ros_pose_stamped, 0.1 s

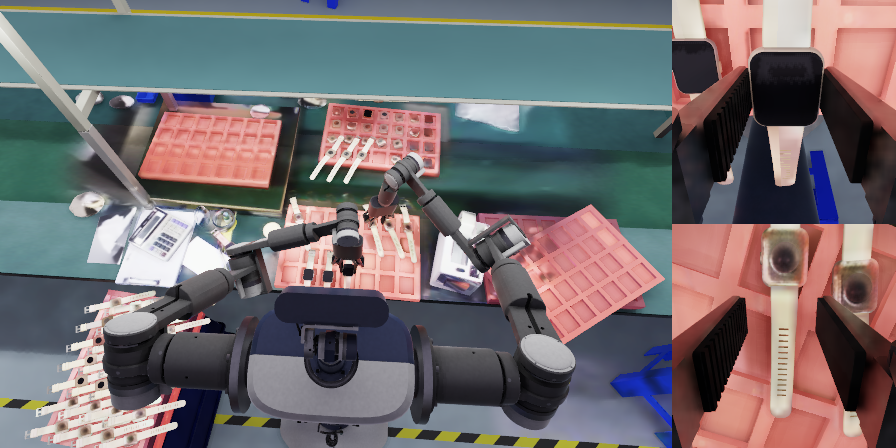R 550 -119 97, 14 5 -99, 28 -96 -1, 39. L 365 -26 101, -9 -4 -100, -5 -100 4, 36. Camera -102 -15 1280, 47 3 -88, 5 -100 0
right_pose: {position: {x: 0.5498, y: -0.1186, z: 0.0974}, orientation: {x: -0.987, y: -0.140, z: -0.071, w: 0.016}}
right_gripper: {position: 0.0386}
left_pose: {position: {x: 0.3647, y: -0.0262, z: 0.1012}, orientation: {x: 0.999, y: -0.025, z: -0.042, w: 0.020}}
left_gripper: {position: 0.0361}

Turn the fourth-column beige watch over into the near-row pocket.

right_pose: {position: {x: 0.5491, y: -0.1200, z: 0.0830}, orientation: {x: -0.988, y: -0.139, z: -0.070, w: 0.012}}
right_gripper: {position: 0.0394}
left_pose: {position: {x: 0.3565, y: -0.0267, z: 0.0867}, orientation: {x: 0.998, y: -0.025, z: -0.044, w: 0.023}}
left_gripper: {position: 0.0302}
